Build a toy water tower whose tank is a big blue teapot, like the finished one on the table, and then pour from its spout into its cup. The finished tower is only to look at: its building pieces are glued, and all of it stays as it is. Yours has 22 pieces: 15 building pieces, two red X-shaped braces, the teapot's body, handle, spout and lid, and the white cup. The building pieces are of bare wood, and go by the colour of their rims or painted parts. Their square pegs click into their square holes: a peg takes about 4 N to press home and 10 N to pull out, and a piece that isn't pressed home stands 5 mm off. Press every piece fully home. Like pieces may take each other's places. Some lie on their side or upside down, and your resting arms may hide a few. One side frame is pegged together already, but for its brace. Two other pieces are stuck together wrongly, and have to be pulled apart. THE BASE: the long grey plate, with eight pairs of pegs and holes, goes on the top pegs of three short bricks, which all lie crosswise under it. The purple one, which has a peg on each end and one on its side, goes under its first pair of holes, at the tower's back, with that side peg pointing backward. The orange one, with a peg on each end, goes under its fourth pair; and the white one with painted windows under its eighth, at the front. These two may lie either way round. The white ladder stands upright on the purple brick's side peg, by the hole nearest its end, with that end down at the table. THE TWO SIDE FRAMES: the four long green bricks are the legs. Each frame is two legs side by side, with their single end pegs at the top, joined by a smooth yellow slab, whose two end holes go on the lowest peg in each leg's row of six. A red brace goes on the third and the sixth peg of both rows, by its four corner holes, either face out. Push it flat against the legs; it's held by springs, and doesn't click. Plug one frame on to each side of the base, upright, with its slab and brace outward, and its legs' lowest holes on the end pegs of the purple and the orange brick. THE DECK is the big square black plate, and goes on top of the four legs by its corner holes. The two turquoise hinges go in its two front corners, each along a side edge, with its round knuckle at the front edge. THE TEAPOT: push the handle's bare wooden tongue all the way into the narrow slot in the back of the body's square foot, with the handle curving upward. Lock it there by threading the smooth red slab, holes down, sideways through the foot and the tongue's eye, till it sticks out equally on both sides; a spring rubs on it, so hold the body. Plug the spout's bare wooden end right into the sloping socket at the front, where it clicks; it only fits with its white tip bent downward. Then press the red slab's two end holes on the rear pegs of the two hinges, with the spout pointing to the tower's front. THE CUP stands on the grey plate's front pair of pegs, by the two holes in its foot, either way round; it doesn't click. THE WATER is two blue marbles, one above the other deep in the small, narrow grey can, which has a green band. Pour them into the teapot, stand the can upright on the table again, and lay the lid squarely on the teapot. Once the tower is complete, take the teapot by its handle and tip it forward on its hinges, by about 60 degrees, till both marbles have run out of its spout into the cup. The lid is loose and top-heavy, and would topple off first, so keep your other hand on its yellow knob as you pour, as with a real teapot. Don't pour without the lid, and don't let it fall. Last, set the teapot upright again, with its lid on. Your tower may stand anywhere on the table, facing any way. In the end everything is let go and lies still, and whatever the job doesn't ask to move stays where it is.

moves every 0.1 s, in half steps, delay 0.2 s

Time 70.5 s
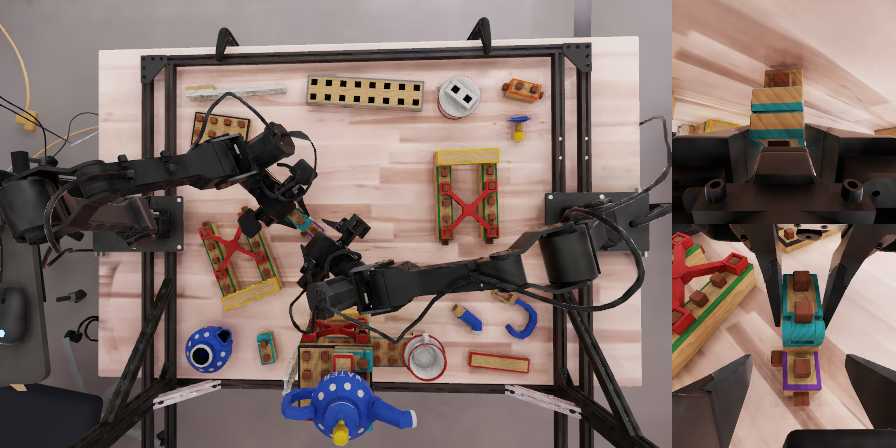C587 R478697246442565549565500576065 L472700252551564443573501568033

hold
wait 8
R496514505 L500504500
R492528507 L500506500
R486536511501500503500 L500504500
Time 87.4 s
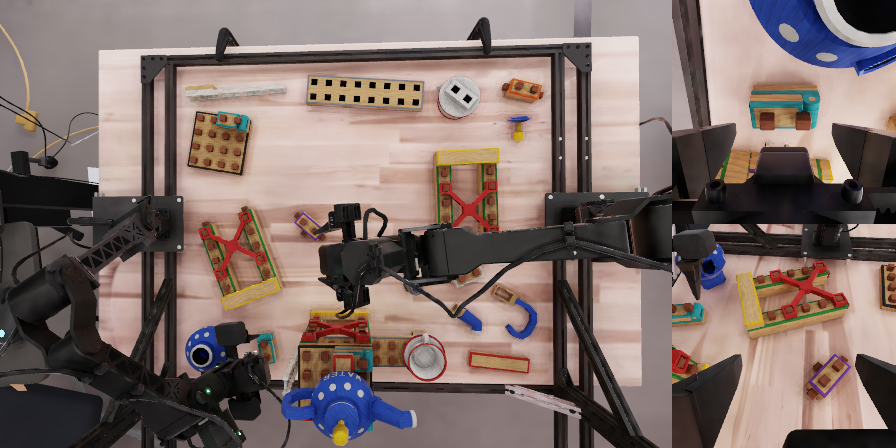C587 R483673236424565493491501600079 L449701181533594506482500598079

L504528502
L502512501500500500470
L499504502500500500470
L499500502500500500480
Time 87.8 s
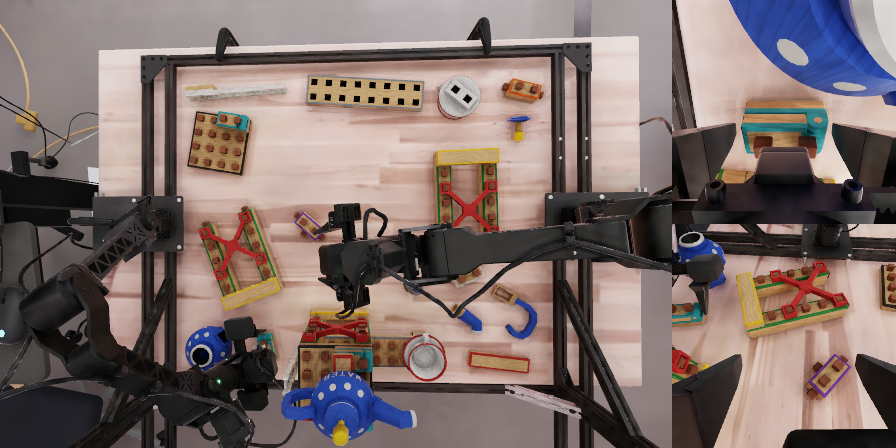C587 R483673236424565493491501600079 L450709182534594506482500598074

L499502502500500500486
L499500502500500500486
L499500502500500500486
hold
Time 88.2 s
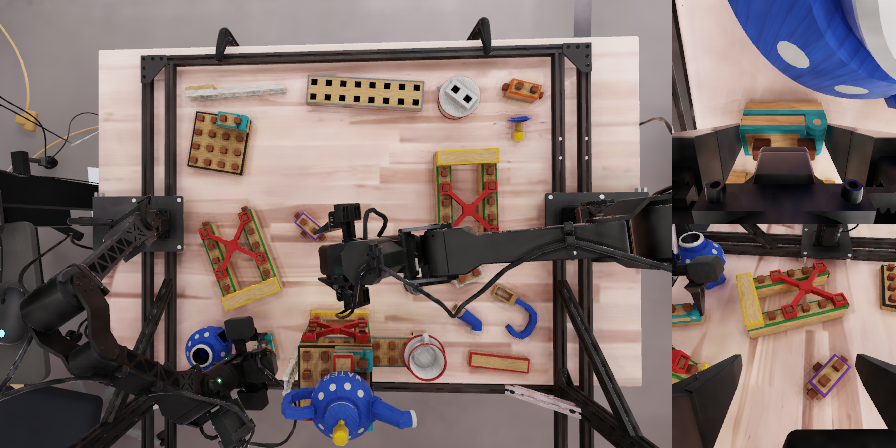C587 R483673236424565493491501600079 L450709182534594506482501598063

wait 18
R480508513499498502500 L497486505502502501490
R464516529498496504500 L497472512
R439532557496492507500 L485446544506510505490
R419544578495490511500 L475428574512518508490
R415550601494490513500 L457430606516526512490
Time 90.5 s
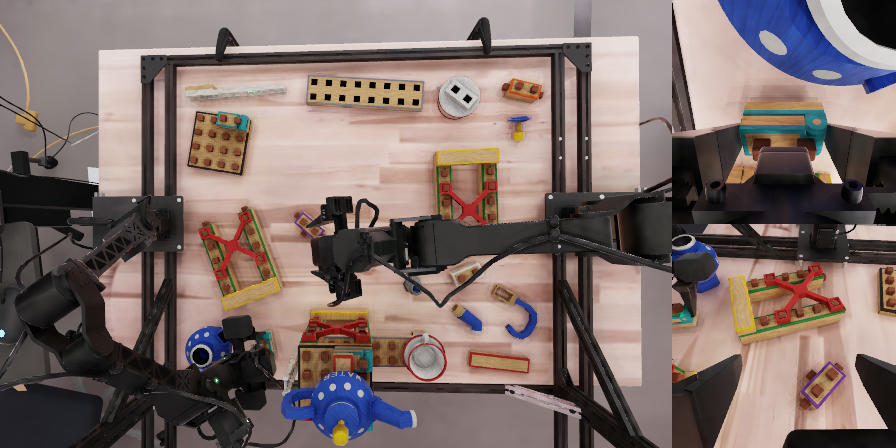C587 R478675240423564491490501599079 L450705184533594506483499599063

R423552607495490515500 L445438620516530512490
R438560617497490516500 L434454626515532514490
R447564626498490517500 L430462624515532514490
R464566627502490519500 L447480612517536520490
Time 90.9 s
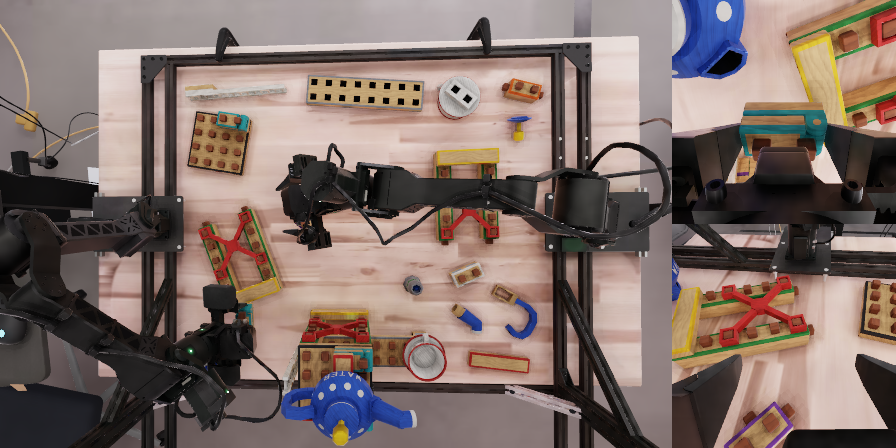C587 R462686261419556483483505598079 L441692205527596510502489599063

R476564626502490519500 L466492601517540524490
R489550595502492514500 L498502586515546529490
R497536565502496510500 L519510579510552534490
R498516526 L527512576503556535490
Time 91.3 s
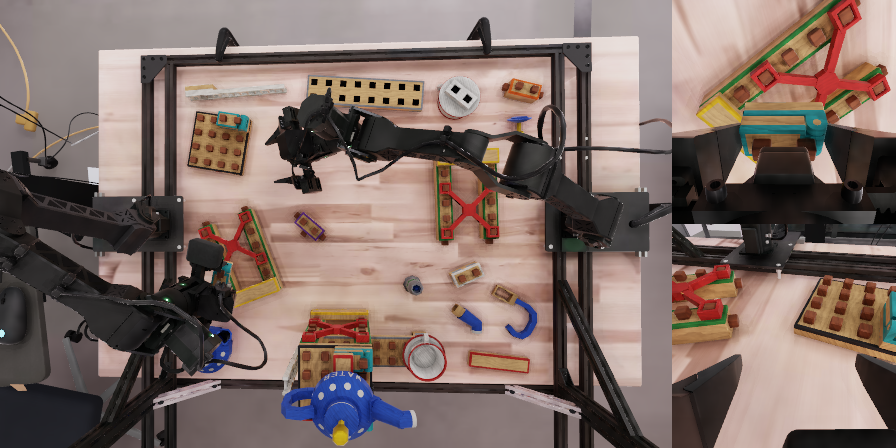C587 R456699286414545478477502597079 L432688227516598515529481594063

R500506509 L525514577496556536490
L518512578489556532490
L512512580483556530490
L507512581478556523490
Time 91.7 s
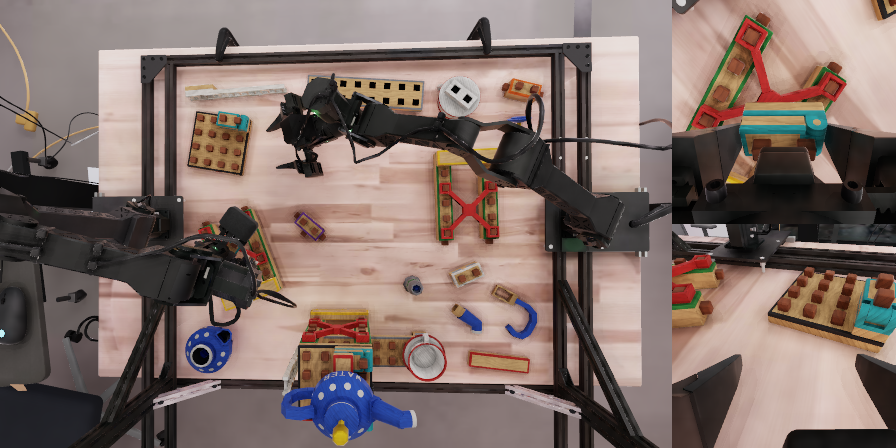C587 R456703292412543477476501597079 L437690242497599512565493575063

L502512581471556517490
L495512582467554508490
L490510580465554503490
L482510578464552496490
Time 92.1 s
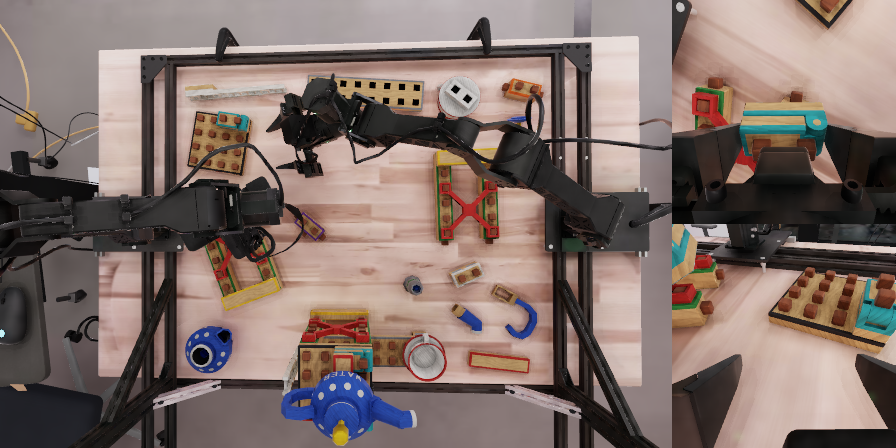C587 R456703291412543477475501597079 L438693258485599498588514544063

L477510578463552489490
L472512575465550481490
L468512574468546475490
L474518552477534478490
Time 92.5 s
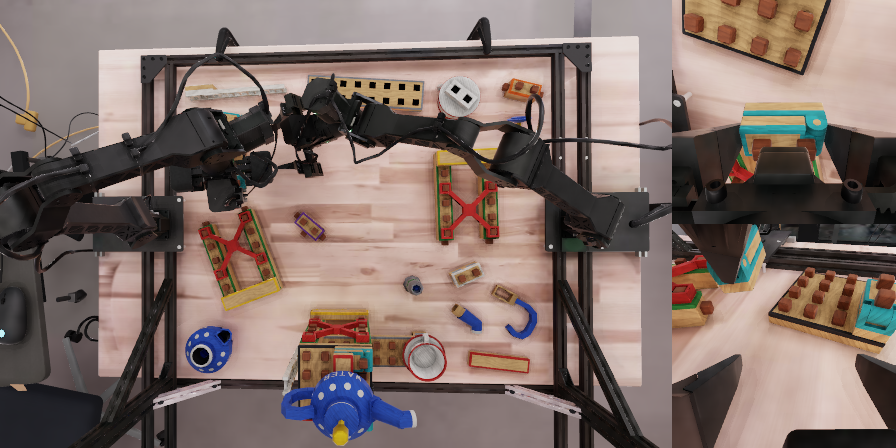C587 R456703292412543477475501597079 L434695274486597478599516506063

L481526533486524484490
L492522516495510493490
L497514505
L500506500
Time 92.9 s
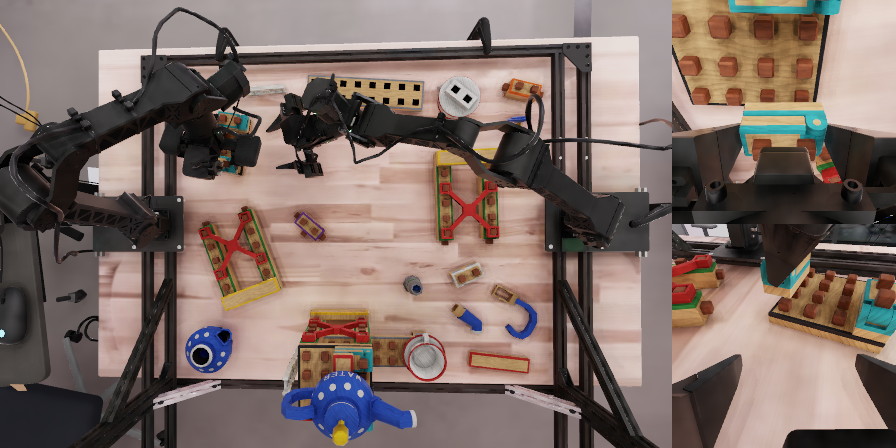C587 R456703291412543477475501597079 L429699283492594467599502483063

hold
hold
hold
hold
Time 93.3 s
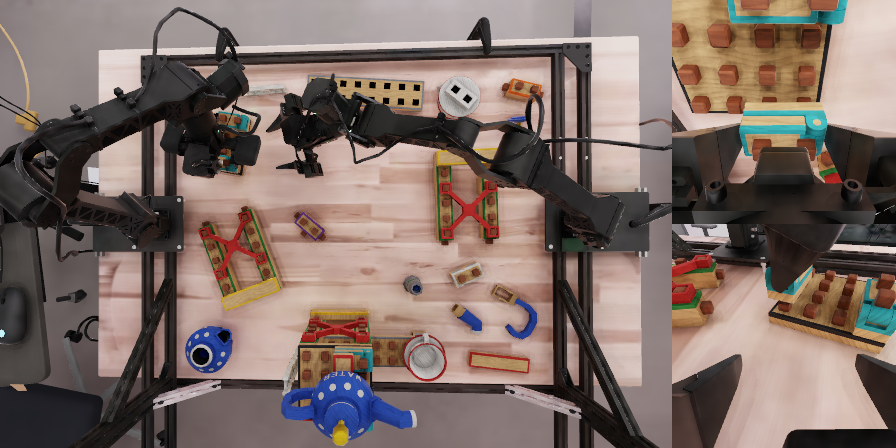C587 R456703291412543477475501597079 L429701284493594467599502483063

hold
L502502501498502499490
L506506501497502496490
L504504502
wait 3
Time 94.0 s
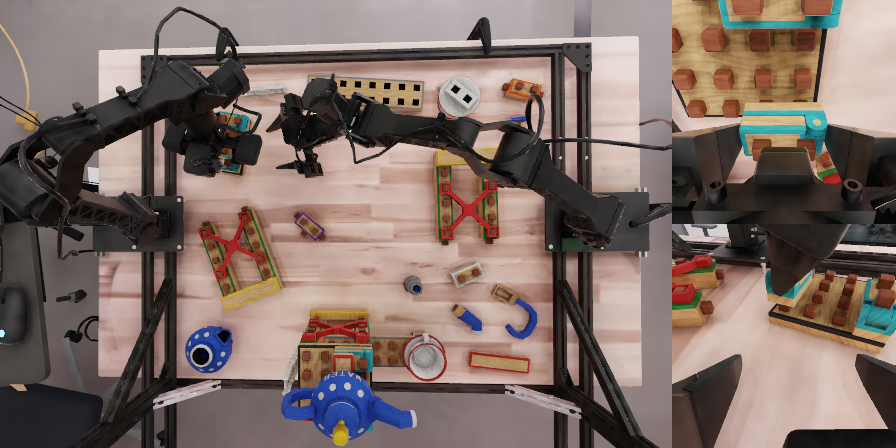C587 R456703291412543477475501597079 L430701284494594466598500482063

hold
L500502500
L502504501
L502508501
L502512501
L503512499
L501510498
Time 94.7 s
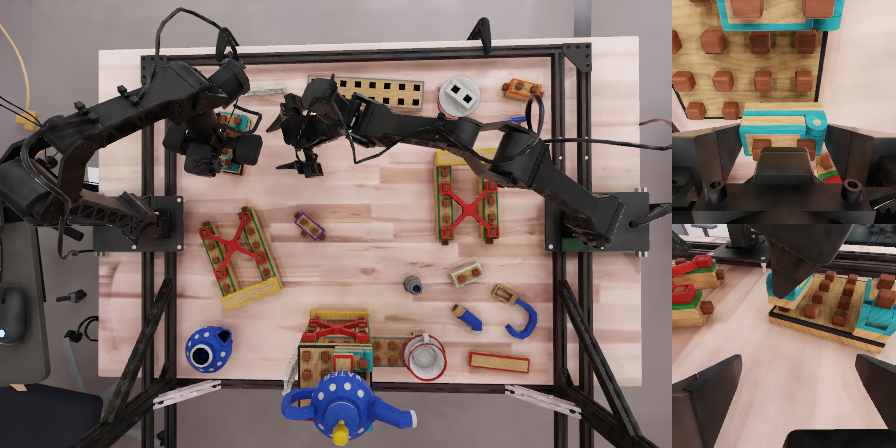C587 R456703291412543477475501597079 L430702284494594466598500482063

L499508497
L502504501
hold
hold
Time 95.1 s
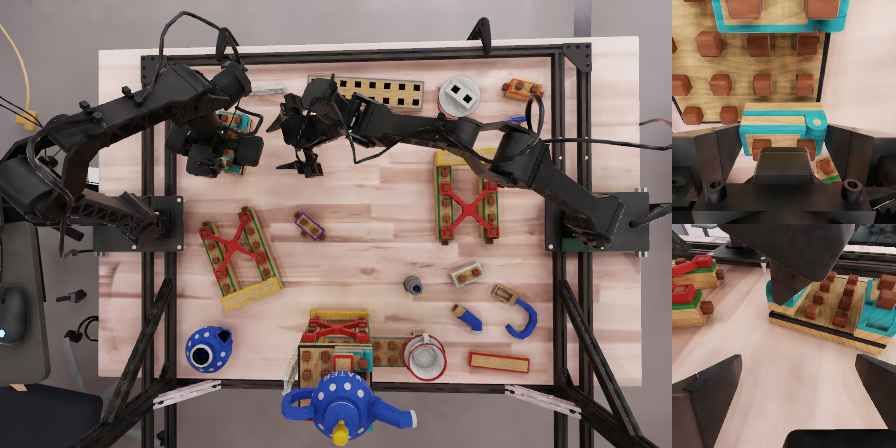C587 R456703291412543477475501597079 L430704284494594466598500482063

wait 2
L502504501
L500506500
L499510502
L497514501
L498512499
L500510500
L498504499
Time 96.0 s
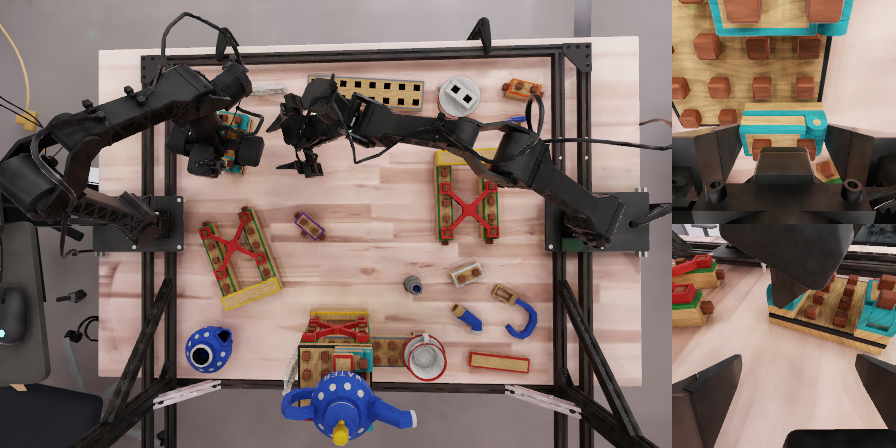C587 R456703291412543477475501597079 L430705284494594465598500482063

hold
L501498498
L499496497
hold
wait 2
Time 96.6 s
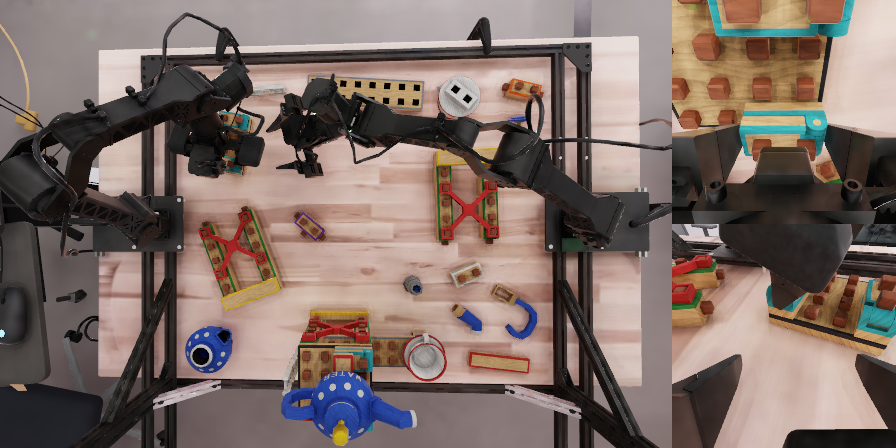C587 R456703291412543477475501597079 L430705284494594465598500482063

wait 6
L500498500500498500514
L501500498498498499514
L500498500500500500511
L500494500
L500470504
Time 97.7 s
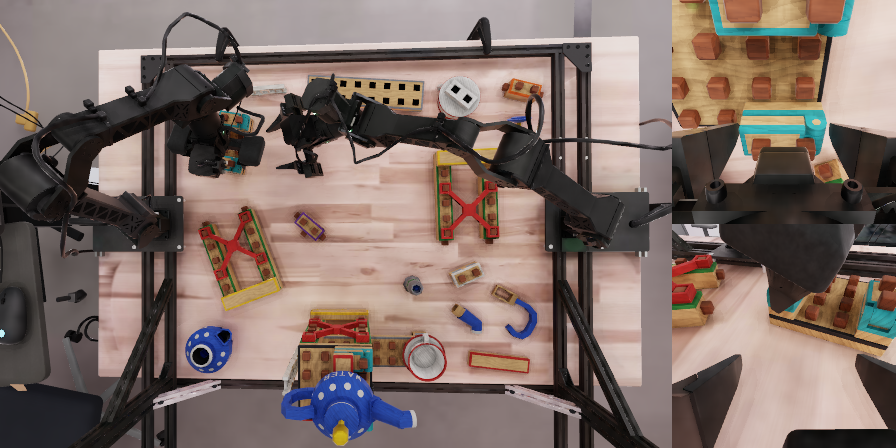C587 R456703291412543477475501597079 L430705284494594465598500483075

L502448510
L502444510
L499450506
L498470504
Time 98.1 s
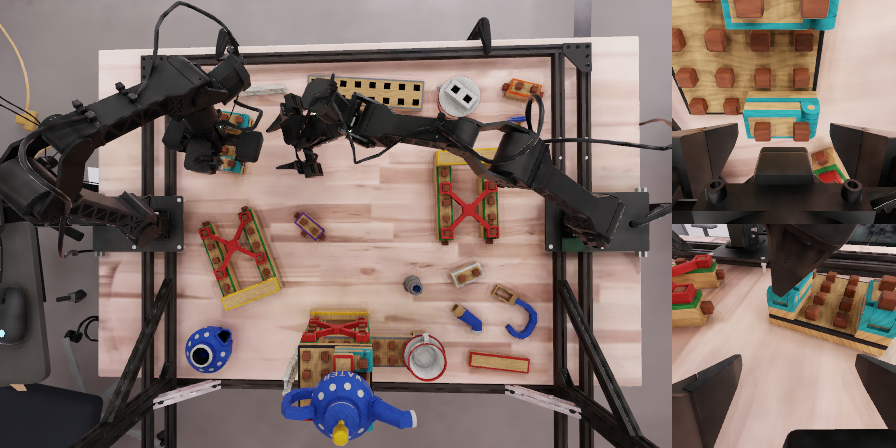C587 R456703291412543477475501597079 L431698285494594465598500483075

L499490502
hold
hold
hold
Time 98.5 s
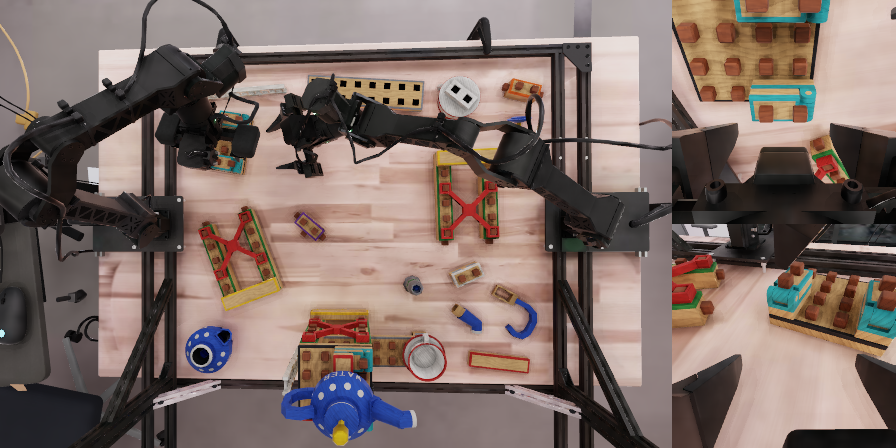C587 R456703291412543477475501597079 L431693286494594465598500483075

hold
R508494520489510490500
R518492540478522482500
R540478573457546470500
R559472594441564457500
R580466600435576455472
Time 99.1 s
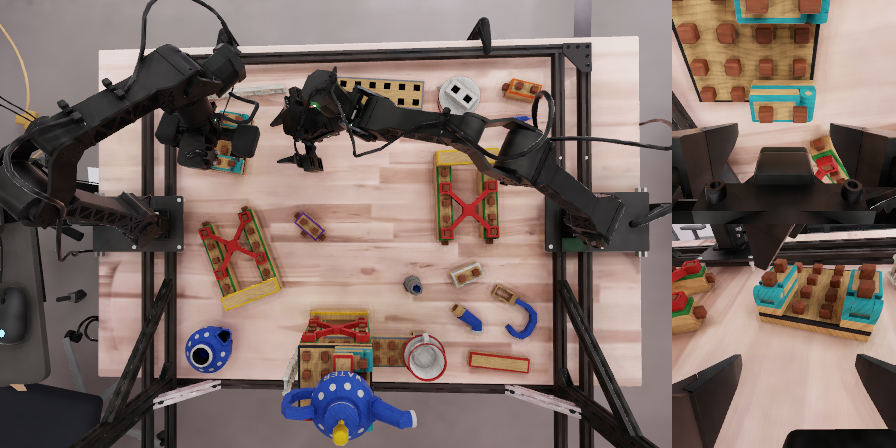C587 R458701296414548481486513598079 L431693286494594466598500483075

R595464593434580457472
R609464582439584461482
R618462573441586462500
R627456563446588465500
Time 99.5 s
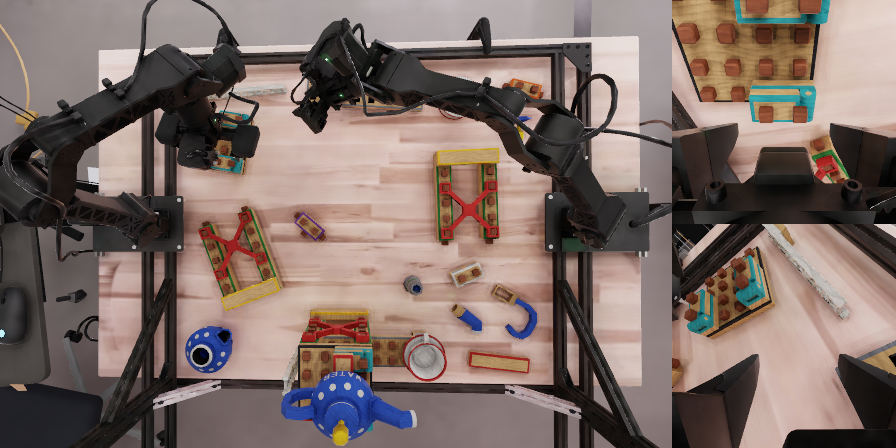C587 R475694315427569499544548576054 L431693286494594466598500483075

R635456553448590465500
R644468542452594465500
R649482533456596467500
R650512525462598468500
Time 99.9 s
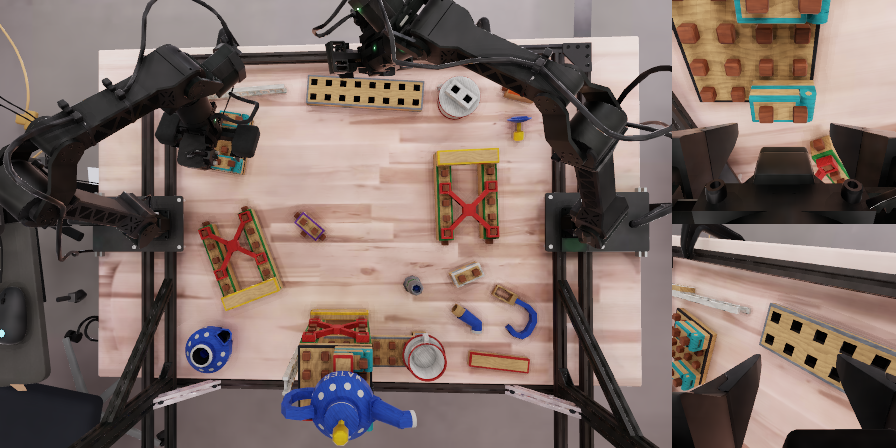C587 R501685328450586509587548513052 L431693286494594465598500483075

R649534520467598468500
R649546509472600466500
R651544501477600466500
R652538490484600465500
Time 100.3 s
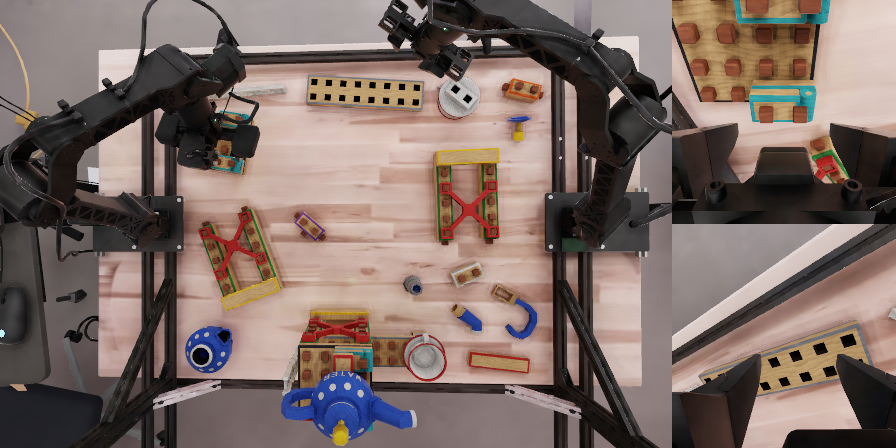C587 R530687332480597510580522444052 L431693286494594465598500483075

R649530482486598464500
R649522473492596462500
R647518463495594460500
R621510466500576464500
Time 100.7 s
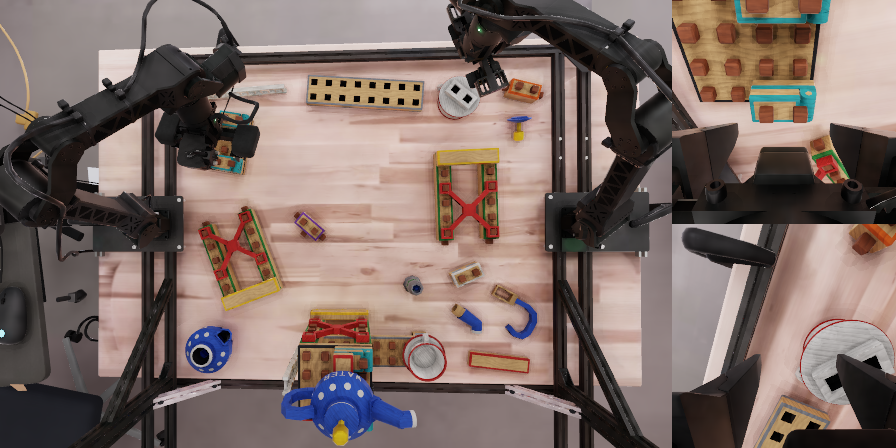C587 R560694330510599503527500404052 L431693286494594465598500483075

R595504469501560471500
R552500481502532483500
R522502491501514494500
R504500497
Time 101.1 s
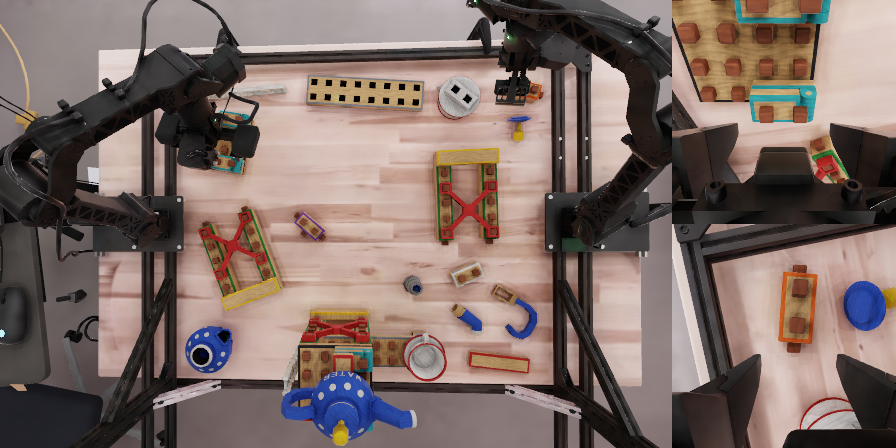C587 R582695324531595492477500403052 L431693286494594465598500483075

hold
hold
hold
hold
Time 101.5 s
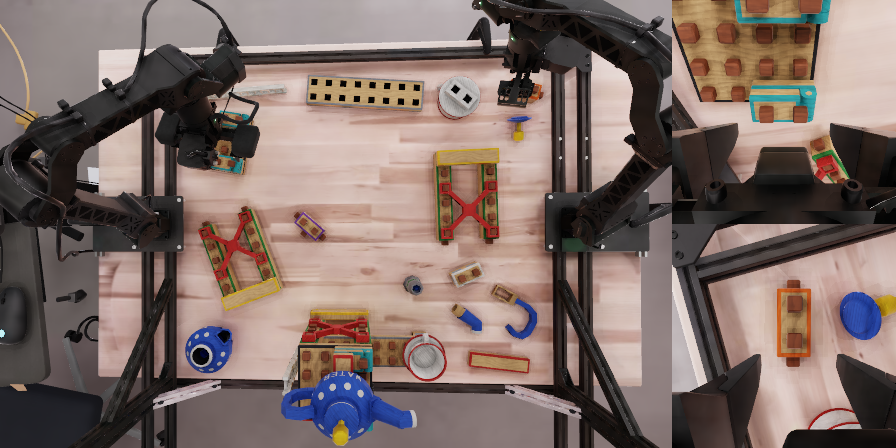C587 R584695324532594492474500403052 L431693286494594465598500483075

hold
R504518500
R507536499499502497500
R511550501
R512556499
R510544498500502500500
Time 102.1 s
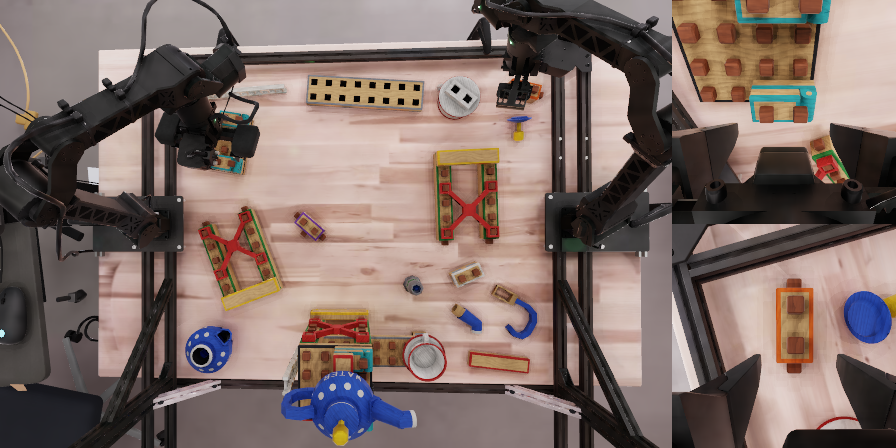C587 R585700324532594491473500404052 L431693286494594465598500483075

R505526498
R504510500500502500465
R502504501500500500465
R499500502500500500477
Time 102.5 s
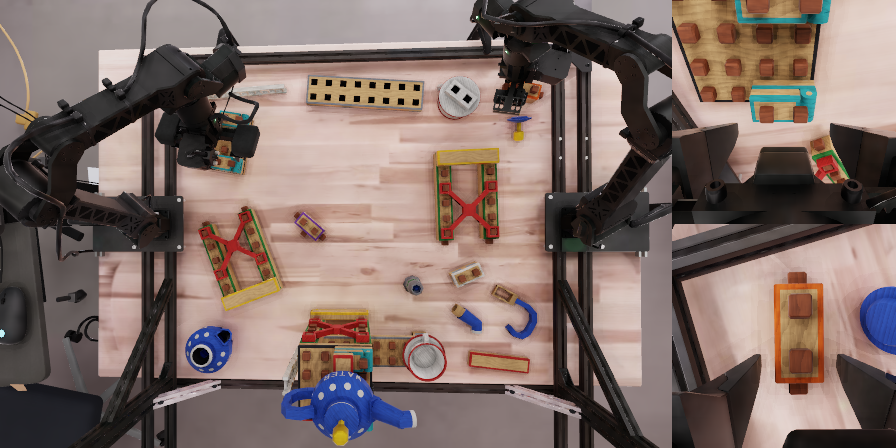C587 R586707323532594491472501404046 L431693286494594465598500483075

R500502500498500499487
R500502500500500500487
R501500498500500500487
hold
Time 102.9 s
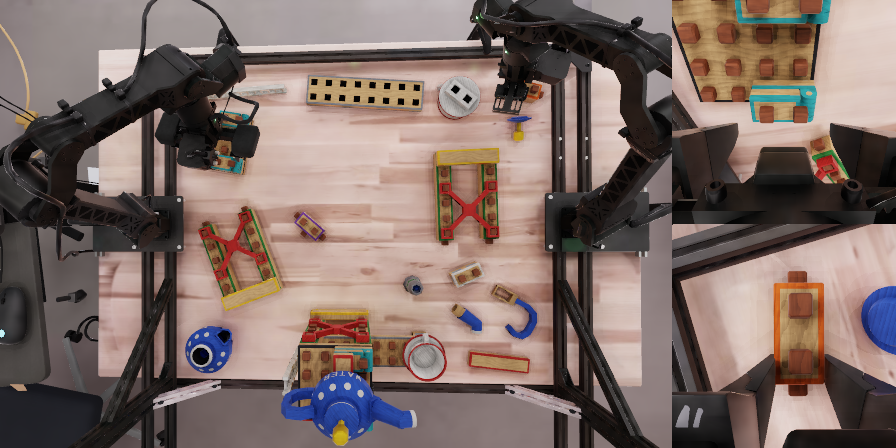C587 R586707323533594491472500404031 L431693286494594465598500483075

hold
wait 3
R496486500500496500490
R490470502499492502490
R461438503498472504490
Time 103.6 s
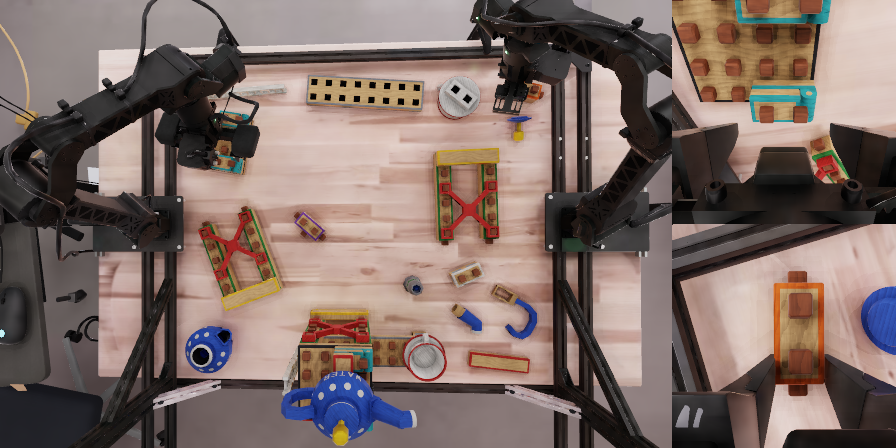C587 R586707323533594491472500404031 L431693286494594465598500483075

R434414503498450508490
R402418494497428510490
R390434488497416510490
R374462476497404510490
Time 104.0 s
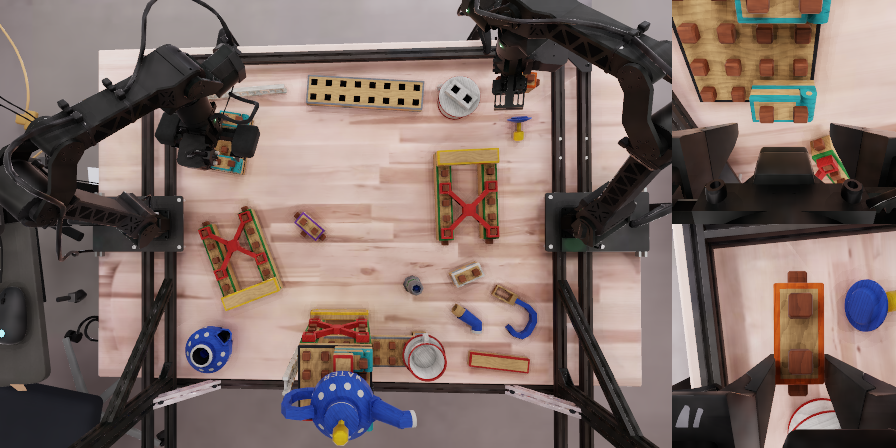C587 R577695324531595497497498400031 L431693286494594465598500483075

R368484469498402508490
R366496454499400506490
R365494445499400506490
R370496429501400503490
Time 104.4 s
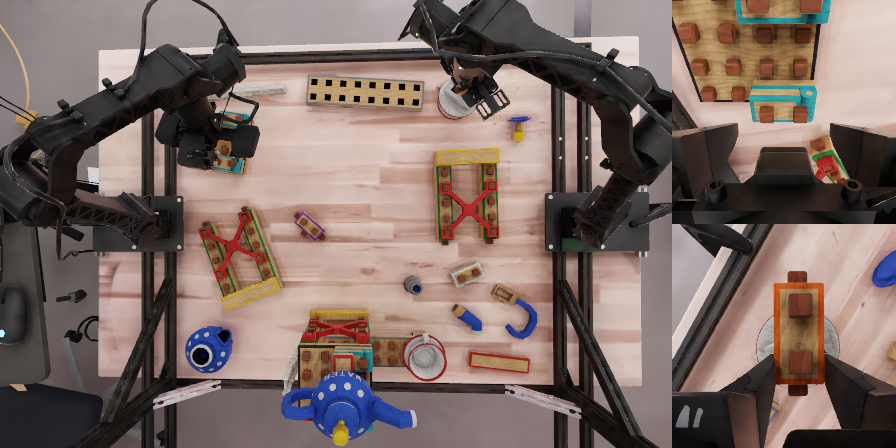C587 R552688318521597512559498419031 L431693286494594465598500483075

R372494421503398504490
R376492408505398503490
R381492397507400504490
R388498387510404503490
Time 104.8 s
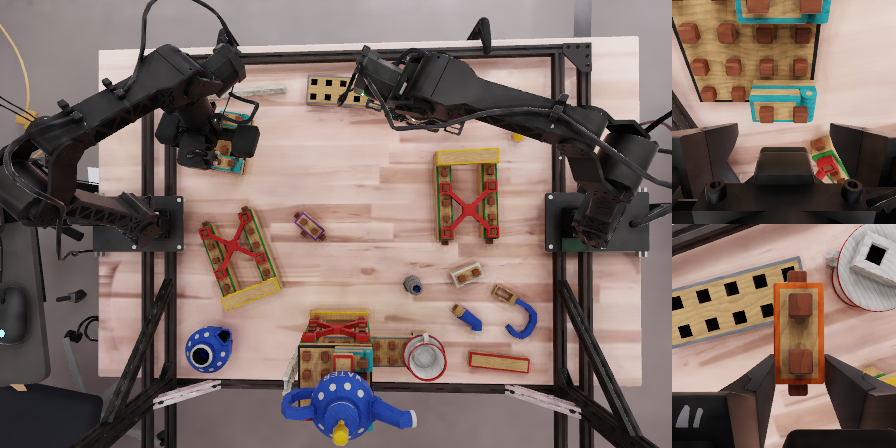C587 R526688304505597522597500477031 L431693286494594465598500483075

R396504384512406503490
R412530385512412503490
R423556389512422503490
R448560412510440503490
